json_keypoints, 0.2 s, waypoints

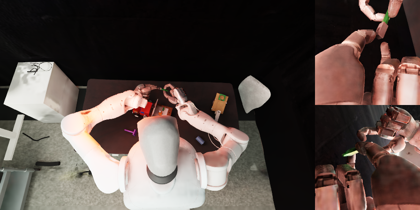R 511 -47 241, 47 84 -28, -86 37 -35, 8, tips -46 -85 192, -45 -100 193, -28 -77 96, -8 -81 89, 9 -89 81. L 521 3 260, 17 -96 -22, 48 28 -83, 19, tips -49 80 193, -49 107 193, -29 79 95, -10 81 92, 9 88 82. Camera -14 21 1248, 38 -2 -92, -5 -100 0
{"right": {"points": [454.6, -147.8, 274.2, 523.0, -52.4, 245.6, 499.3, -42.3, 235.9], "thumb": [-45.7, -85.3, 191.6], "index": [-45.0, -100.0, 192.9], "middle": [-28.1, -76.7, 96.4], "ring": [-8.0, -81.1, 89.5], "little": [9.4, -88.5, 80.7]}, "left": {"points": [500.1, 118.4, 287.0, 530.2, 8.7, 244.2, 511.5, -2.1, 276.2], "thumb": [-49.4, 79.6, 192.8], "index": [-49.5, 107.1, 193.5], "middle": [-28.7, 78.6, 95.2], "ring": [-9.8, 80.9, 91.7], "little": [8.6, 87.6, 81.7]}}

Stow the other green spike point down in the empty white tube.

{"right": {"points": [455.8, -148.0, 274.7, 520.5, -51.1, 244.2, 503.3, -43.9, 237.1], "thumb": [-45.9, -85.1, 191.8], "index": [-45.0, -100.0, 193.0]}, "left": {"points": [501.7, 103.9, 281.5, 530.6, -6.7, 240.6, 512.7, -16.5, 270.9], "index": [-49.4, 107.0, 193.4]}}
